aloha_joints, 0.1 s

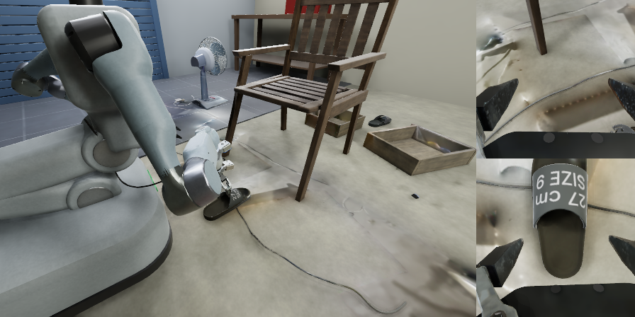R joints -49 55 -31 105 96 -35 70, 306 -105 110, 19 0 -98, 12 -99 2, 101. L joints 120 -59 -47 -114 -24 7 16, 288 323 230, 76 -24 -60, -30 -95 0, 101. Camera -50 -777 783, 46 70 -54, 84 -55 0
[2.088, -1.030, -0.824, -1.993, -0.425, 0.119, 0.285, 1.00, -0.859, 0.960, -0.539, 1.824, 1.684, -0.613, 1.229, 1.00]

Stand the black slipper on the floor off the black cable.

[2.088, -1.030, -0.824, -1.993, -0.425, 0.119, 0.285, 1.00, -0.840, 0.967, -0.608, 1.747, 1.654, -0.557, 1.156, 1.00]
